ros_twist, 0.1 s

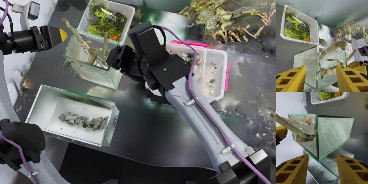R 415 92 220, 32 65 -69, -20 -67 -72, 47. L 495 269 246, 45 -70 -56, -26 -70 67, 47. Camera 148 -6 863, 27 6 -96, 1 -100 -6

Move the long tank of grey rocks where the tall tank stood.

right_twist: {linear: {x: -0.005, y: -0.004, z: -0.001}, angular: {x: 0.00, y: 0.00, z: 0.00}}
right_gripper: {position: 0.046}
left_twist: {linear: {x: -0.001, y: 0.000, z: -0.009}, angular: {x: 0.00, y: 0.00, z: 0.00}}
left_gripper: {position: 0.048}
